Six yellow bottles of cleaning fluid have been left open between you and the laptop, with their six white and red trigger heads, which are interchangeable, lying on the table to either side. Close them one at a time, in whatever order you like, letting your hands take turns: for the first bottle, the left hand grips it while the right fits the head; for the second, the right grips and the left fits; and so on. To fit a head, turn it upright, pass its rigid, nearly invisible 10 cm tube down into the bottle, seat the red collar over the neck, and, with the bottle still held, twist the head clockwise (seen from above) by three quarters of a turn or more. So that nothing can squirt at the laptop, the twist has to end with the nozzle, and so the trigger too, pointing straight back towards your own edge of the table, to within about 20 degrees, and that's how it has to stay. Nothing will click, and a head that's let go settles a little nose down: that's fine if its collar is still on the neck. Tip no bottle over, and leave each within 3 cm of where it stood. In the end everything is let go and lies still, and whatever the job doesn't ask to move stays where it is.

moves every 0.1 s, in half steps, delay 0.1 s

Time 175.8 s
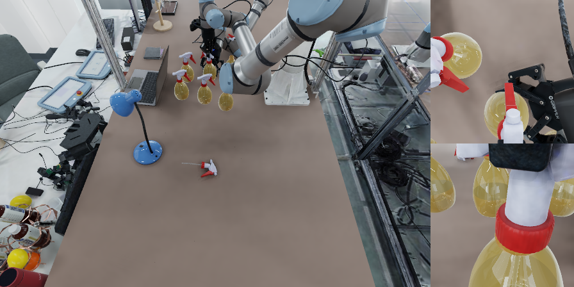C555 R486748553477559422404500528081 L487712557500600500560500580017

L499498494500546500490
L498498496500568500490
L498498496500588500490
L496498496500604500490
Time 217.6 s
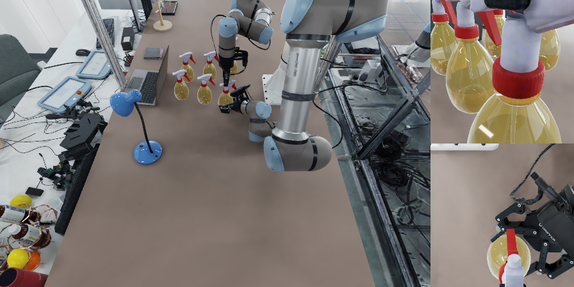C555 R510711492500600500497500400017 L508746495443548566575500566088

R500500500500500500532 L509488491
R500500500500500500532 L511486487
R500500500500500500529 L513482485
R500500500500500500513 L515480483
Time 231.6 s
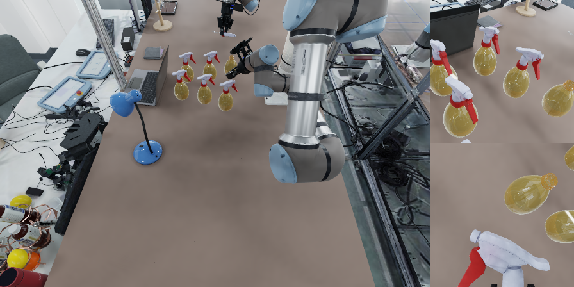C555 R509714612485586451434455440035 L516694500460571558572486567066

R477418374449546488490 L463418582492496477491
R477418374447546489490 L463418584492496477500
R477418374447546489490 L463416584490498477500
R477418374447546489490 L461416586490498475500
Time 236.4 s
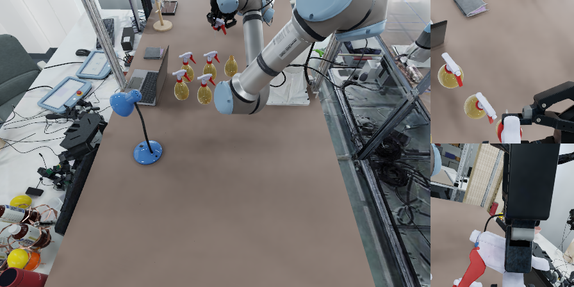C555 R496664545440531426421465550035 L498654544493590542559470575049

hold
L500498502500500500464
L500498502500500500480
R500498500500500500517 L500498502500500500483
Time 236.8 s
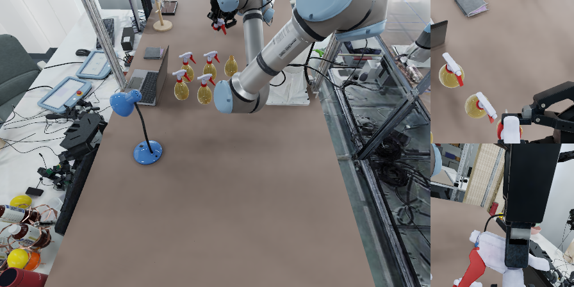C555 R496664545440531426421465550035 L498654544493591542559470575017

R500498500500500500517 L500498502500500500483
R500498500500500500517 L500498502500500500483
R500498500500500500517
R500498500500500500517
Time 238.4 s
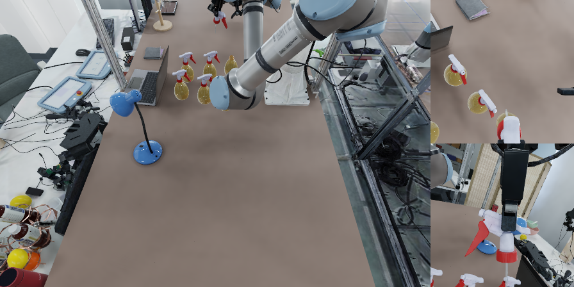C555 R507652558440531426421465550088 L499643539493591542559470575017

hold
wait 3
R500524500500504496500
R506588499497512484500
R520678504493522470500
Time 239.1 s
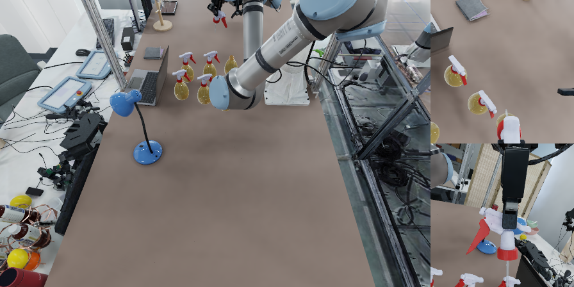C555 R507653558440531426421465550088 L498643539493591542559470575017

R548770518488534457500
R546738518491530463500
R576784541488538459500
R563710537493528470500
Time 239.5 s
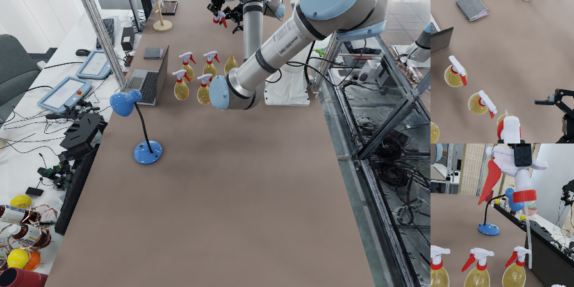C555 R510678559437537432423479560088 L498643539493591542559470575017

R592746560491534467500
R573682552494524476500
R595706572492528473500
R604698583492528475500
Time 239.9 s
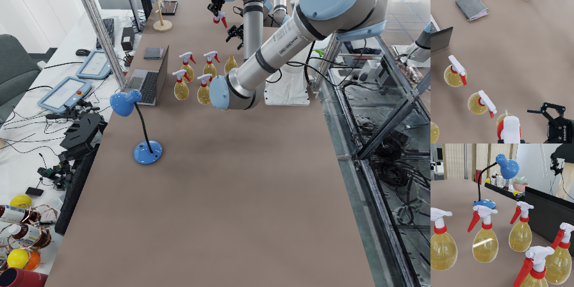C555 R520708565434544440430492571088 L499643539493591542559470575017

R595672580492524479500
R572624562495518486500
R546576540497512492500
R524540524500506496500
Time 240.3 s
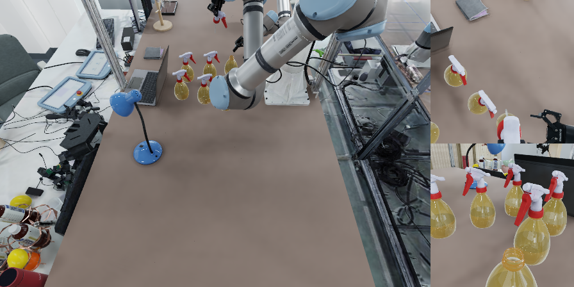C555 R530726573432548444436499577088 L499643539493591542559470575017

R511520511
R505510506
R502506504
R502504502
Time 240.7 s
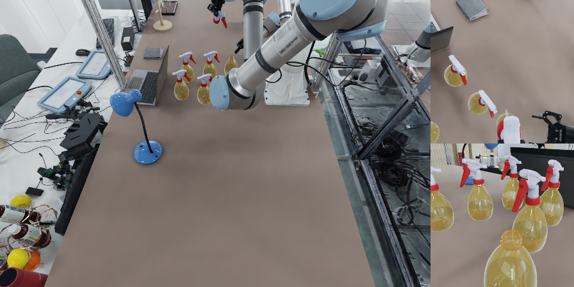C555 R532729575432548445438500578088 L498643539493591542559470575017

hold
hold
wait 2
R485522487
R448570456
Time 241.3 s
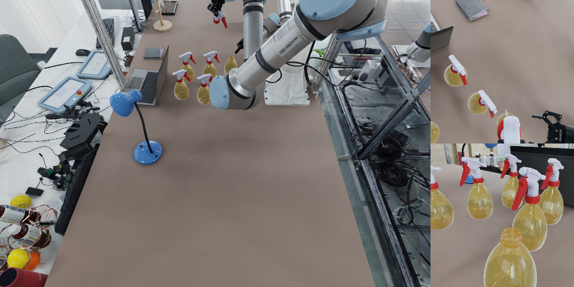C555 R532730575432549446438500578088 L499643539493591542559470575017

R405612424
R390618415
R407592430
R433558452
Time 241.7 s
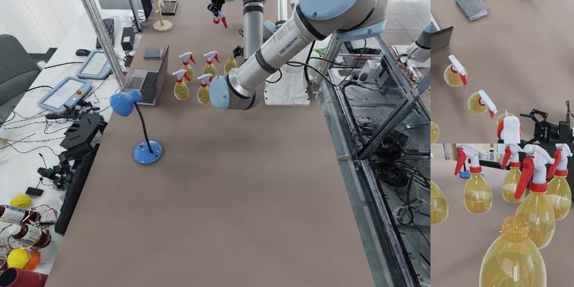C555 R524741569432549446438500578088 L499643539493591542559470575017

R461530471
R479512486
R489504493
hold
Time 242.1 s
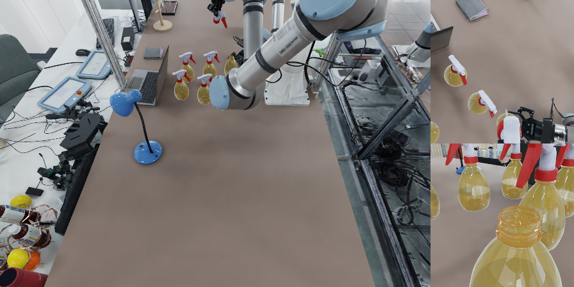C555 R518747564432549446438500578088 L499643539493591542559470575017

R504494504
R507494505
R508494505
R508496505
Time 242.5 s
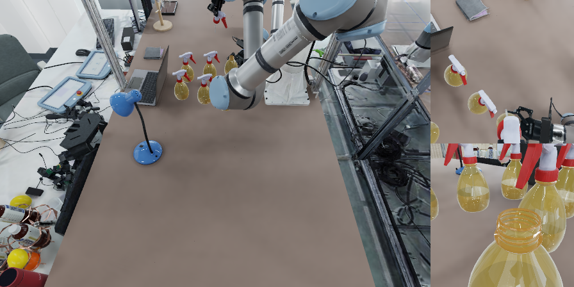C555 R517747564432548445438500578088 L499643539493591542559470575017

R508498503
R504500502
hold
hold
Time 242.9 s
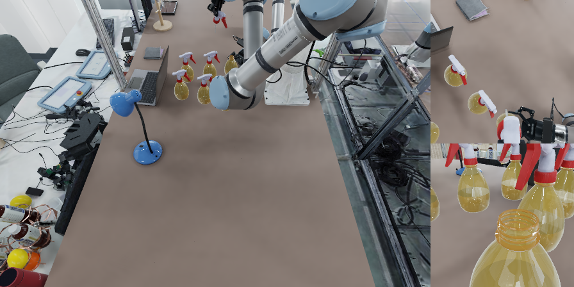C555 R518746564432548445438500578088 L499643539493591542559470575017

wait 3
L503520516494504501490
L513566555480516502490
L539628603460534504490
L579680646442554505490
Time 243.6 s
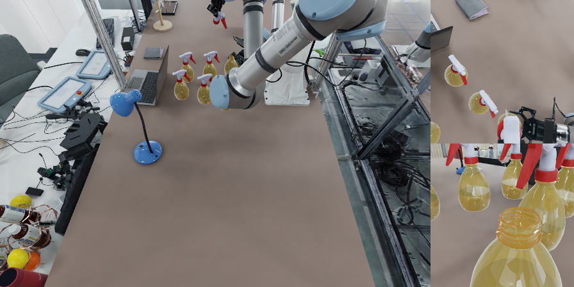C555 R518746564432549445438500578088 L499646541493592539561473574017

L575654626450548504490
L608664631442562503490
L627648617442566501490
L623622597450560500490
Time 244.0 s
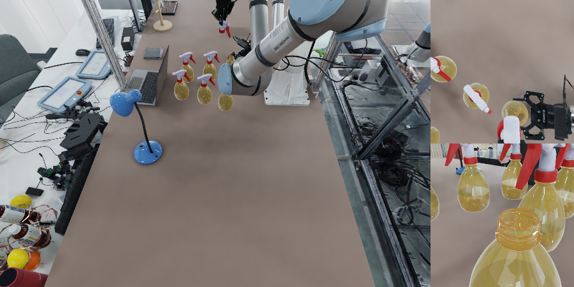C555 R518746564432549446438500578088 L507666557498598519576490564017

L597586570462546499490
L564550543476530498490
L538526523488516499490
L521512512494508499490
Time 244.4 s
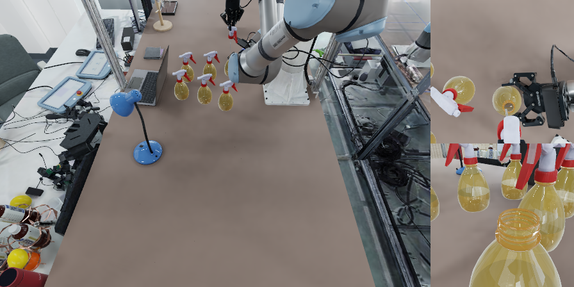C555 R518746564432548445438500578088 L519678566500600502588499548017

L513504507
L507502505
L504500504
hold
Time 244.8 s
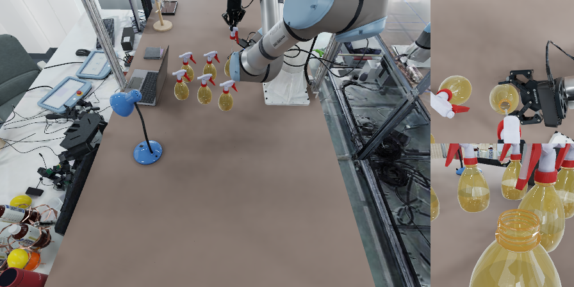C555 R518746564432548445438500578088 L520679567500600500589500546017

hold
hold
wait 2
R502502500500500500472
R502500500500500500472
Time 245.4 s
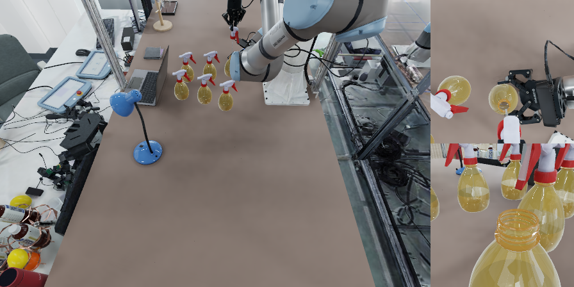C555 R518746564432548445438500578088 L521679567500600500589500546017

R500500500500500500473
hold
R500500500500500500480
R500500500500500500480
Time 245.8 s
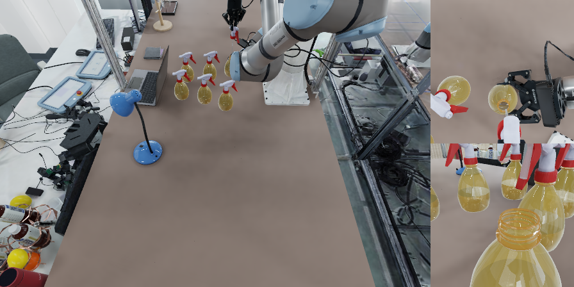C555 R518746564432548445438500578081 L521678567500600500589500546017

R500500500500500500480
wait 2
L498538500
L494616503
L494696501
L500718496
L501678494
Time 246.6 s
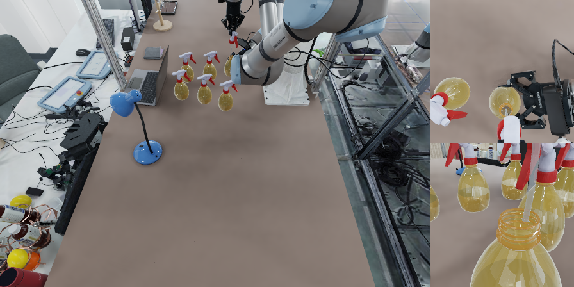C555 R518746564432548445438500578081 L520689568500600500589500546017

L503620494
L506568495
L506534497
L504518500
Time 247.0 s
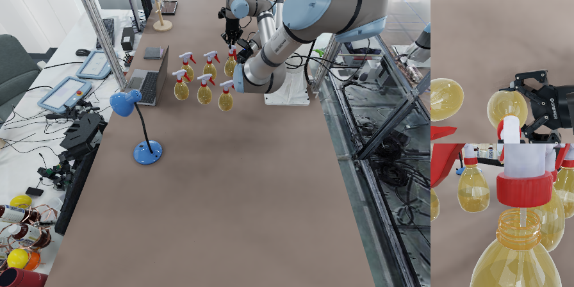C555 R518746564432548445438500578081 L519706567500600500589500546017

L504508500
hold
hold
L500494502
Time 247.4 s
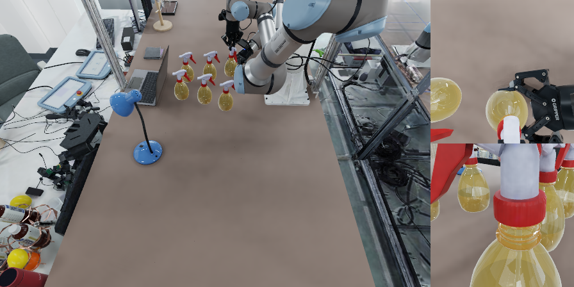C555 R518746564432548445438500578081 L520708567500600500589500546017

L500494502
L500494500
L500494502
L500494502
L498494504
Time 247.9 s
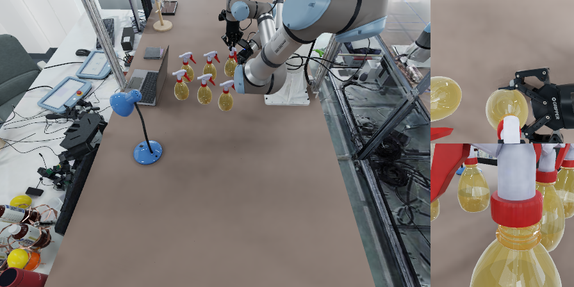C555 R518746564432548445438500578081 L520709566500600499589500546017

L498496502
hold
hold
hold
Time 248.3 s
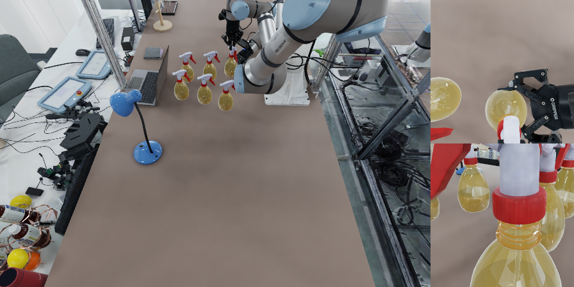C555 R518746564432548445438500578081 L520708567500600500589500546017

hold
L500502500
hold
L502504500
L502504500
L502504500
L502504500
L502504500
L502504500
L502504500
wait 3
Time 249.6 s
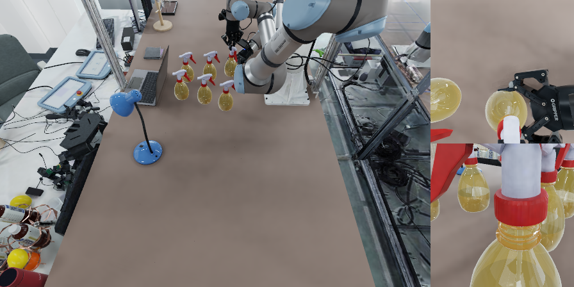C555 R518746564432548445438500578081 L520708567500600500589500546017

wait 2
L500500498
L500502498
L500504498
L500506498
L500508498
L500508498
L500508498
L500510498
L500510498
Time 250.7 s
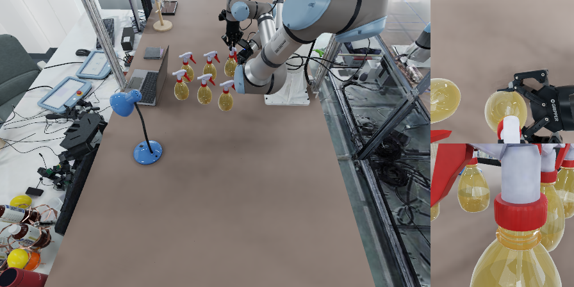C555 R518746564432548445438500578081 L520709567500600500589500546017

L500510500
L500508500
L500506500
L500506500
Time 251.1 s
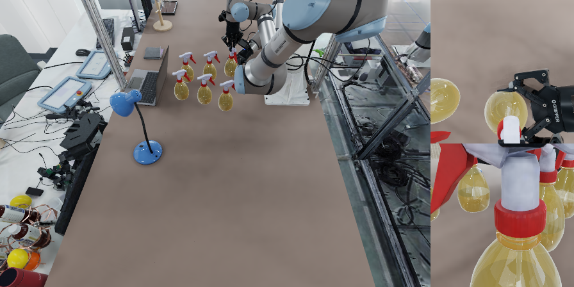C555 R518746564432548445438500578081 L520710567500600500589500546017

L500506498
L500506500500546500490
L500504500500592500490
L500502500500636500490
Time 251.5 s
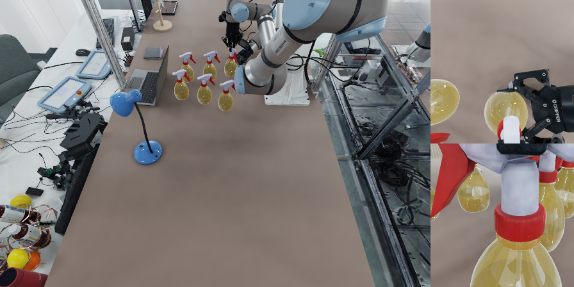C555 R518746564432548445438500578081 L520711567500600500591500541017

L498502500500664500490
L498500500500680500490
L498500500500688500490
L500498500500694500490
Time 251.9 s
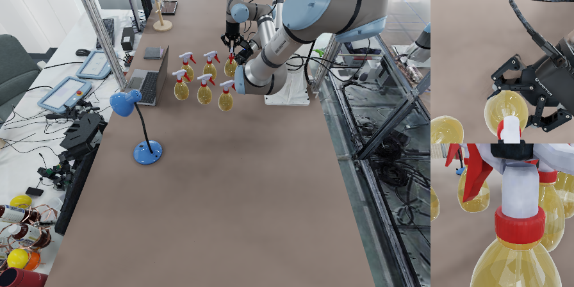C555 R518746564432548445438500578081 L520711567500600500596500473017

L500498500500700500490
L500498500500706500490
L500498502500712500490
L500498500500716500490
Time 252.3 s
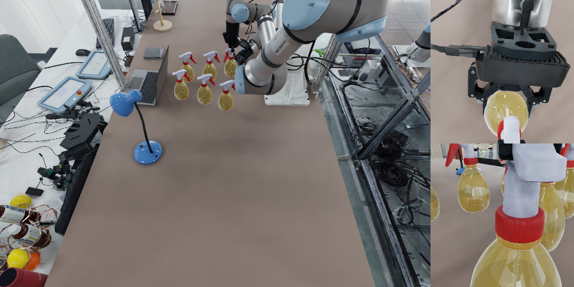C555 R518746564432548445438500578081 L520711567500600500563500422017

L502498500500722500490
L502498500500728500490
L500496500500734500490
L500496500500740500490
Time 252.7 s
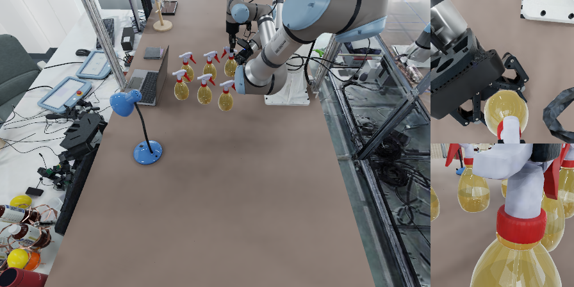C555 R518746564432548445438500578081 L520711567500600500497500400017

L500498500500746500490
L502498500500752500490
L502498500500758500490
L500498500500762500490
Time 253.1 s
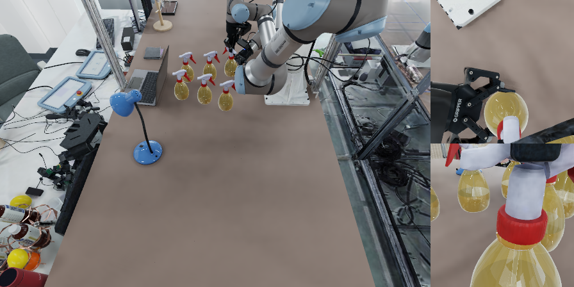C555 R518746564432548445438500578081 L520711567500600500433500426017

L500498500500768500490
L500498500500774500490
L500498500500780500490
L500498500500786500490
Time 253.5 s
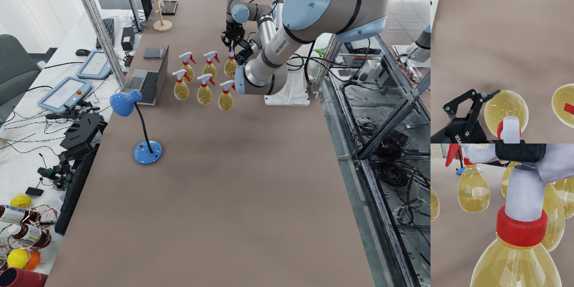C555 R518746564432548445438500578081 L520711567500600500401500488017

L500498500500792500490
L500498500500798500490
L500498500500802500490
L500498500500762500490
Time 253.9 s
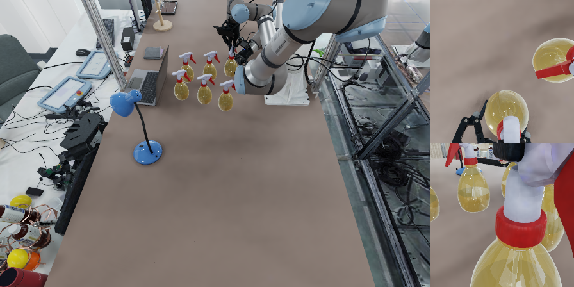C555 R518746564432548445438500578081 L520711567500600500417500555017

L500498500500722500490
L500498500500680500490
L498498500500640500490
R500500500500500500514 L498498500500600500490
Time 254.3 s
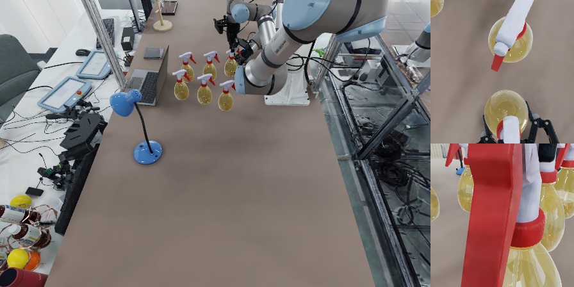C555 R518746564432548445438500578081 L520711567500600500473500596017

R500500500500500500508 L498498500500562500490
R500500500500500500508 L498498500500532500490
R500500500500500500508 L500498500500516498490
R500500500500500500508 L500498500500506498490
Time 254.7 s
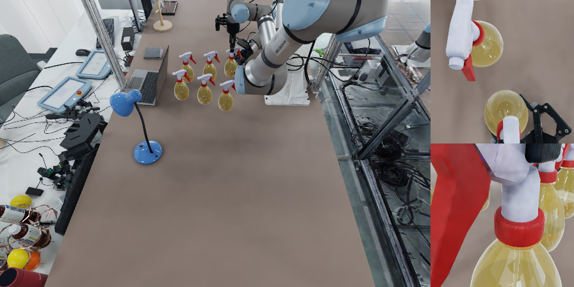C555 R518746564432548445438500578084 L520711567500600500505500600017

hold
hold
hold
hold
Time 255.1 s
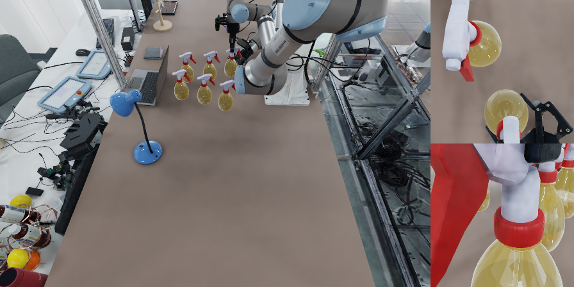C555 R518746564432548445438500578088 L520711567500600500507500600017

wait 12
L498498500
L498498500502500500490
hold
hold
hold
L498498498
L498498498
L498498498
L498498498
L498498498
L498498498
L496498500
L496498500
L496498500
L496498500
L496498500
hold
hold
hold
hold
hold
hold
hold
L498496500
L498496500
L498496500
L498496500
L498496500
L498496500
L498496500
L498496500
L498496502
L498496502
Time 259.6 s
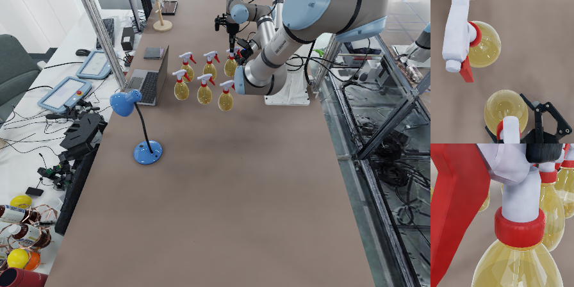C555 R518746564432548445438500578088 L520711567501600500507500600017

L500496502
L500496502
hold
hold
hold
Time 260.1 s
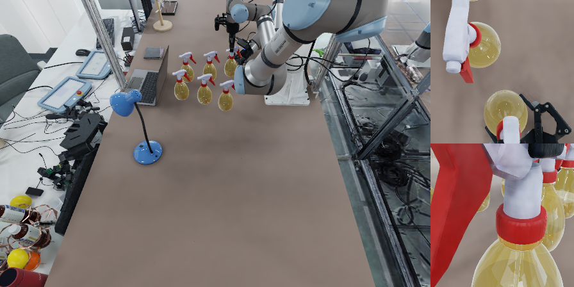C555 R518746564432548445438500578088 L520711567501600501507499600017

hold
hold
R502498502 L500502500500500500532
R506494503 L500502500500500500532
R509490507 L500502500500500500532
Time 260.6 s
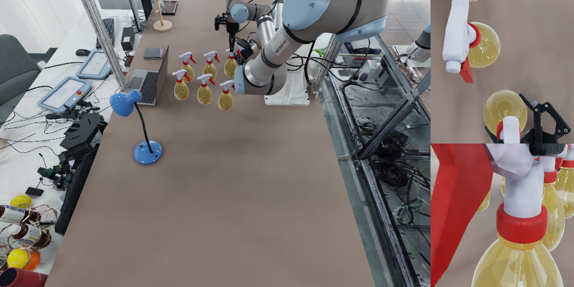C555 R518746564432548445438500578088 L520711568500600501507499600017

R513486511 L500502500500500500532
R515482513 L500502500500500500523
R517480515 L500502500500500500508
R519478514
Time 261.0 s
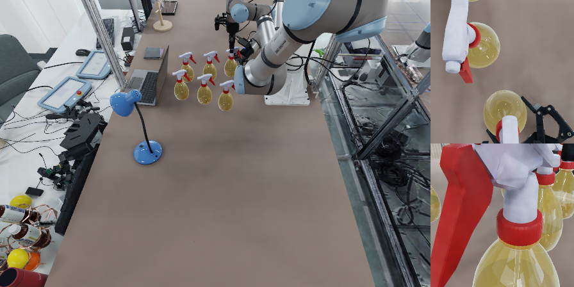C555 R519745565432548445438500578088 L520711568500600501507499600049

R519478514
R535460527 L500468498
R550442540 L502434498
R565426550 L502402498500500500539
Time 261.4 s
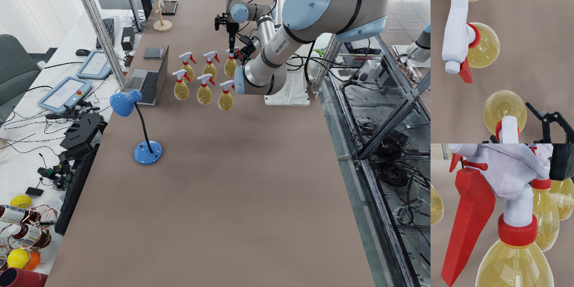C555 R522742567432548445438500578088 L520710568500600501507499600049

R573414558 L500376502502500500539
R578408561 L500366502502500500539
R580406563 L500360500502500500539
R561428549 L498390500500500500525
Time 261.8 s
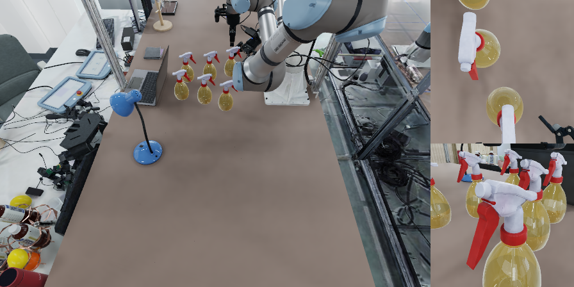C555 R530732574432548445438500578088 L520697568501600501507499600070

R541450534 L500424500500500502510
R522470520 L500454500
R511484511 L500474500
R505492506 L498486500
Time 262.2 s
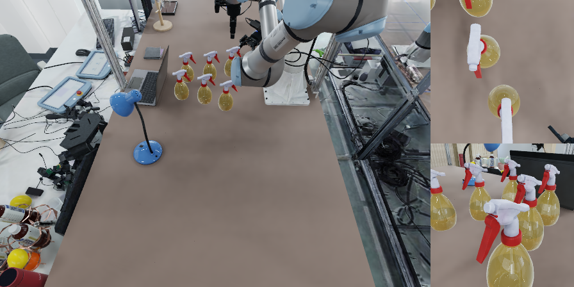C555 R536725579432548445438500578088 L520687567500600501507499600088

R502496502 L498490500
L498494502
L498496502
hold
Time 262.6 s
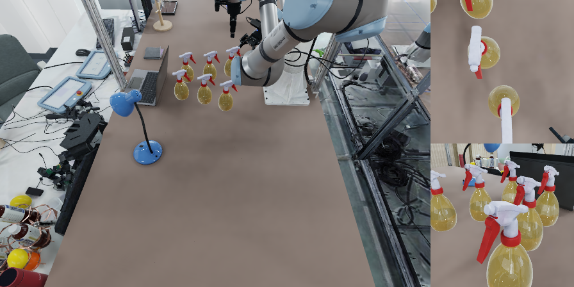C555 R537724579432548445438500578088 L520686567500600501507499600088

hold
hold
hold
hold
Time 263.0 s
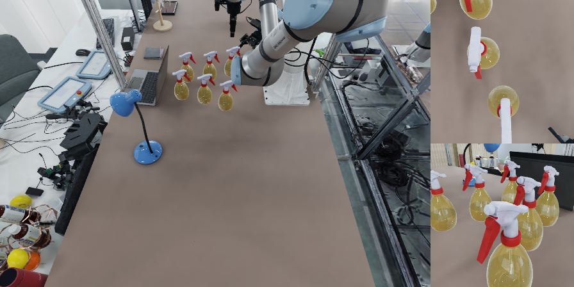C555 R537724579432548446438500578088 L520686568500600501507499600088

hold
hold
hold
hold
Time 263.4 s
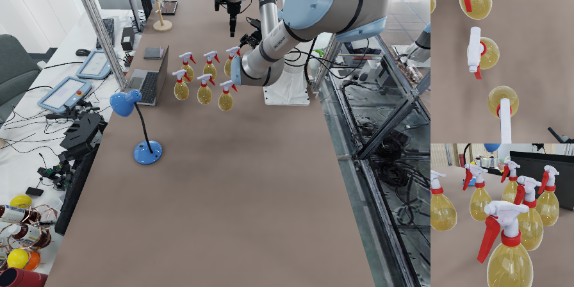C555 R537725579432548445438500578088 L520686568500600501507499600088

hold
hold
hold
hold
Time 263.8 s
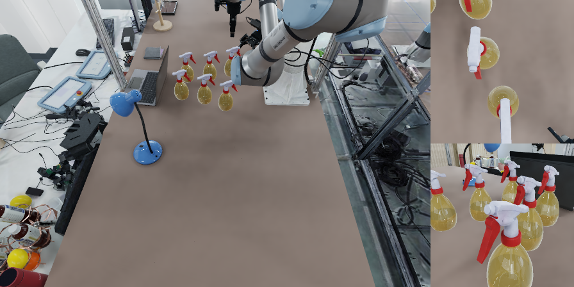C555 R537725579432548445438500578088 L520686568500600501507499600088

hold
hold
hold
hold
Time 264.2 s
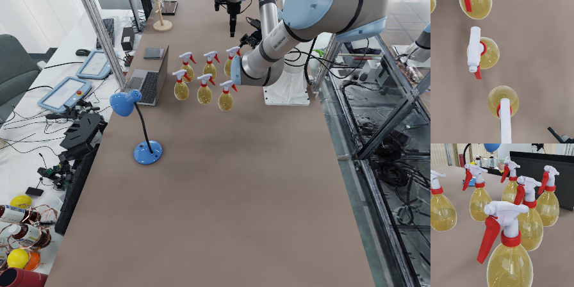C555 R537725579432548445438500578088 L520686568500600501507499600088

done
